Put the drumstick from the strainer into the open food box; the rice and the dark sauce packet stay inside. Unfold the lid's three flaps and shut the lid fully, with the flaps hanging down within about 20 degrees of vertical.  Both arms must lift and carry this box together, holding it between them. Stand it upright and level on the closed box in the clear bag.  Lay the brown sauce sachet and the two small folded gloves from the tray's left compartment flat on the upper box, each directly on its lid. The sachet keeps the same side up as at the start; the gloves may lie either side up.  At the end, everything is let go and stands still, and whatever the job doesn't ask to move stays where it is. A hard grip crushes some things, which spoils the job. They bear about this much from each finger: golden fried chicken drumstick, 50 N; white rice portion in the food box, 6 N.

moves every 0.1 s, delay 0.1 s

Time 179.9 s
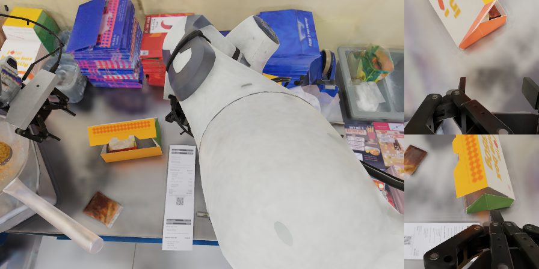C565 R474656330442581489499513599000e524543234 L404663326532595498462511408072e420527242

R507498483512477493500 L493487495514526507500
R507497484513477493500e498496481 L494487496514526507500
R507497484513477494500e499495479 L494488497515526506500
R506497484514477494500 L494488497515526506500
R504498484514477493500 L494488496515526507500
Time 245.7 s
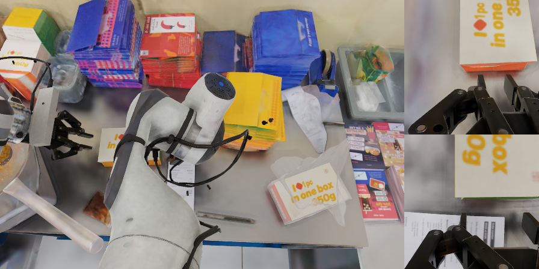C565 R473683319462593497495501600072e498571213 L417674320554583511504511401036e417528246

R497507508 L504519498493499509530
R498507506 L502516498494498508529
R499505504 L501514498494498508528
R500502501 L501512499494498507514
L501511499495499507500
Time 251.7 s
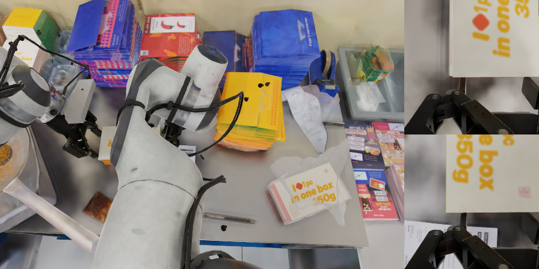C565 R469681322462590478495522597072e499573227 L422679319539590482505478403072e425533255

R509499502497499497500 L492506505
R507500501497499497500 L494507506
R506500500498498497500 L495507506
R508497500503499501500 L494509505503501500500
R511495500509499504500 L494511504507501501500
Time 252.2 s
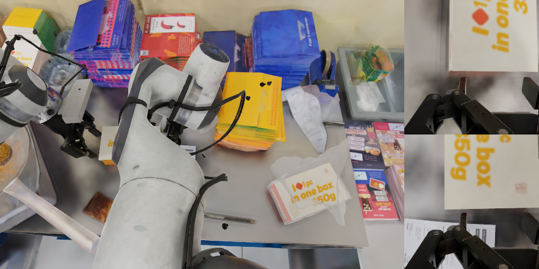C565 R470681323462590478496522597072e499573227 L421679319539590481505478403072e424533255

R513492499514499508500 L496512502512501501500
R511490497518500511500 L499512500516499501500
R509490494518500512500 L502511497516498500500
R509490494518501512500 L503508494516498500500
R508492495515501510500 L504502494514498500500
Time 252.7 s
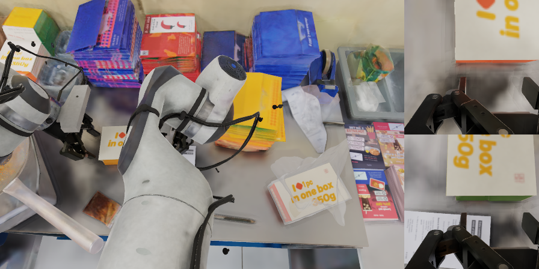C565 R473679323455589493493505600072e500569220 L418684320537592492503490401072e424533256

R508492497514501510500 L504498496510498500500
R508491499515501510500 L504495497507498500500
R507491500514501509500e503493482 L504494499505498499500
R505493500510501506500e502496486 L504494500505498499500
R503494500506500503500 L503495499504498499500
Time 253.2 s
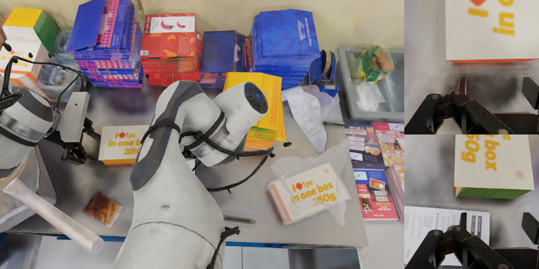C565 R476677322446584508494487599072e501565213 L418685319537593499503497400072e424532254

R500495501504500502500 L503496498503498500500
R499496503503500502500 L502497497
R499497503503501502500 L502498499
R499497503503501502500
R499498502
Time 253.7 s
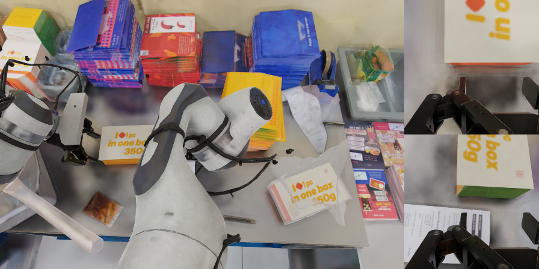C565 R476677322444583510495485599072e501564212 L419684319537593502505500400072e423531252

L499501501
L499502501
L499502501
L499502501
L499502501
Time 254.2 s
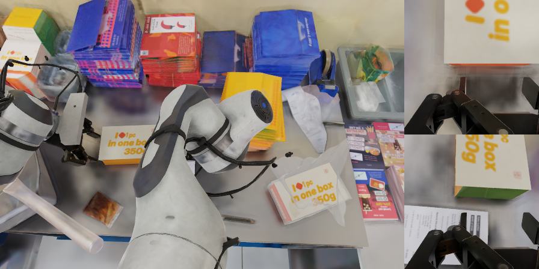C565 R476676322444582512495483598072e501564211 L419684319538593502505501400072e423531252

L499502501
L499502501
L499502501
L499502501
L499502501
L499502501
L499502501
L499502501
L499501501
L499501502
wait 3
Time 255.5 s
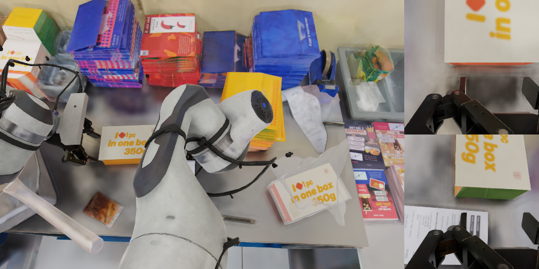C565 R476676322444582512495483598072e501564211 L419684319537593502505500400072e423531252

hold
hold
hold
R497506501499500495487
R494511502499501490487
R491517503498502485475
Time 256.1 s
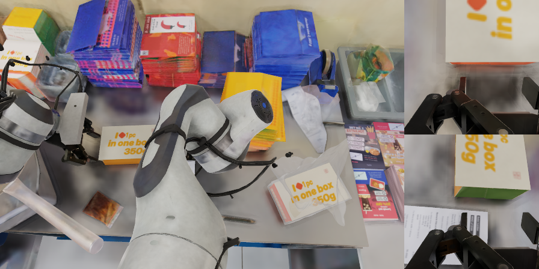C565 R476676322444582512496483598065e501564211 L419685319537593502505500400072e423531252

R488522503497502481487
R489521503498501483488 L501498500503500500491
R493519505499501485500 L502497501505500500491
R498518506500501487500 L502497502508500500483
R501517506500501488500 L503496501509500501491
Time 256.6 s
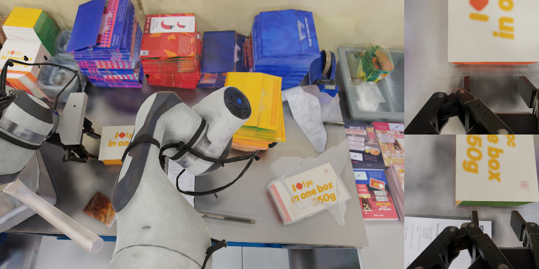C565 R471679322453587510495486599046e500566210 L419684320538593505505503400063e423531252

R501516506500501489500 L504496499509500501483
R500515506500501489500 L504494497509500501491
R498514505500501490500 L506493496507499501492
R497513505500500491500 L508492495504499500500
R496512504500500491500 L510491494
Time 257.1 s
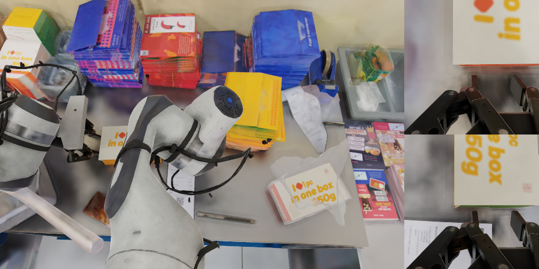C565 R470680322456589510495486599046e499568209 L419685322537592513505512401046e424531252

R496512504500500491500 L511491495
R495512505500501492500 L511491495
R494512504501501492500 L512492495
R488510502500500494500 L517491494501500498500
R480507499499499496500 L524489493501501496500
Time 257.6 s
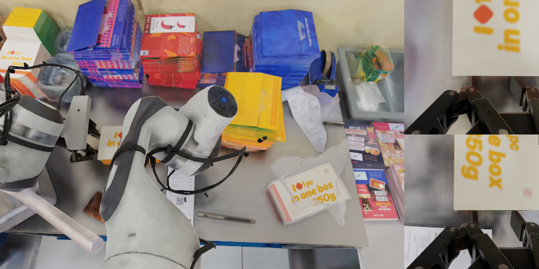C565 R468680322456589510495486599046e499569209 L421685322537592514505513401046e424531252

R474505497499499497500 L530489493501502495500
R467504495498498499500 L536488493500502494500
R468499495491498498500 L535483492493502494500
R468495495484498497500 L534479491486502493500
R469492495477498497500 L534476491479502493500
R470490497473498498500 L534474493475501491500
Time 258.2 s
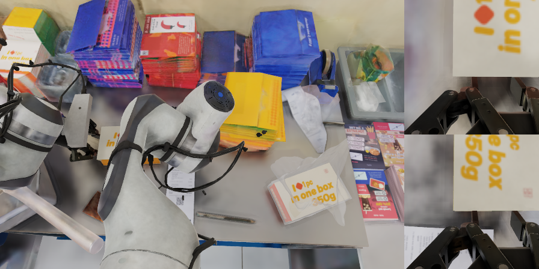C565 R468680321458591505495492600046e499569211 L421684322536593508505507400046e424531252

R470490498472498498500 L534474495474501491500
R470490498473498498500 L533477497474501492500
R468492498478498498500 L531483497478501494500
R467495496483498498500 L530489496481501495500
R467498494488498498500 L530492495487501496500
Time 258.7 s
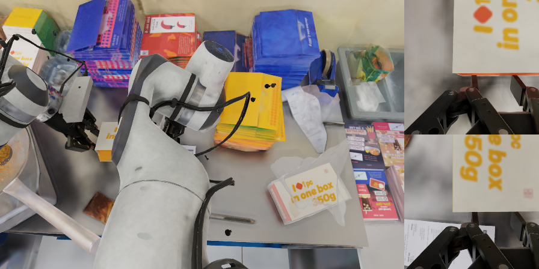C565 R469676323459589480494520598046e501569226 L422678322540591485506482402046e423532254

R467500492492498498500 L530493493490501496500
R468500491494498498500 L530492493493501496500
R468501490495498498500 L530489492494501496500
R477504492495499497500 L523489493494501497500
R486507494496499495500 L516490494495501498500
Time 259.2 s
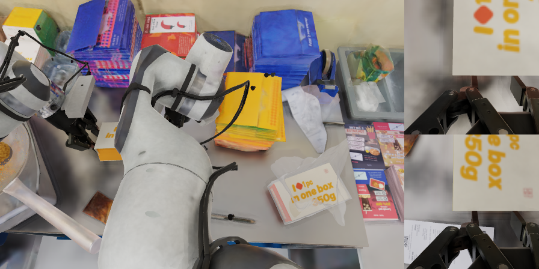C565 R468676324459588475494525597046e502569230 L422680322539590480506476403046e424535258

R493507495496499495500 L510490494495501498500
R499508496496499494500 L505491494495501499500
R504509497497499494500 L501491494496501499500
R507509498497499494500 L498492494496501499500
R510509499497499494500 L495493494496500500500
